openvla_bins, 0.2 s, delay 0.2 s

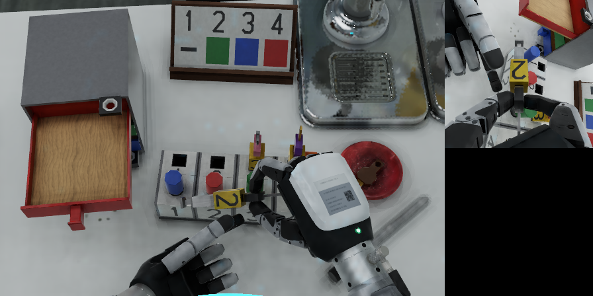R 40 63 756, -69 7 72, -12 -99 -1, 9, tips 11 119 165, 7 149 172, -1 112 105, -22 117 102, -41 128 102. L 11 98 765, 65 -75 -13, 24 3 97, 39, tips 13 107 164, 20 167 177, 17 111 102, 38 117 97, 57 126 94. Camera 843, -3 -48 -88

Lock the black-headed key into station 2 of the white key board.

125 108 126 138 140 104 0 128 128 128 128 128 128 128 128 128 128 128 128 128 128 128 122 136 117 129 127 130 125 128 128 128 128 128 128 128 128 128 128 128 128 128 128 128
